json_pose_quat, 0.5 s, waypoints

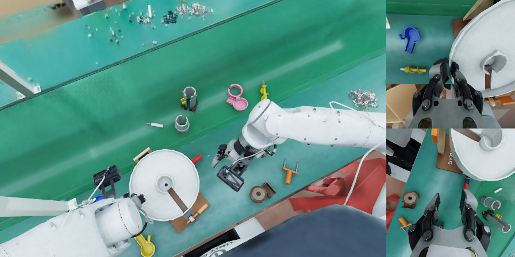R 285 -131 170, -13 54 -83, 88 44 15, 49. L 319 163 150, 26 -2 -97, 3 -100 3, 5. Camera 216 4 910, 29 -14 -95, -44 -90 0
{"right": {"position": [0.285, -0.131, 0.170], "rotation": [0.203, -0.483, -0.825, -0.211], "gripper": 0.049}, "left": {"position": [0.319, 0.163, 0.150], "rotation": [0.011, 0.991, 0.017, 0.129], "gripper": 0.005}}

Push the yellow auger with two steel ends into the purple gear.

{"right": {"position": [0.321, -0.178, 0.153], "rotation": [0.178, -0.439, -0.863, -0.177], "gripper": 0.058}, "left": {"position": [0.319, 0.164, 0.150], "gripper": 0.000}}
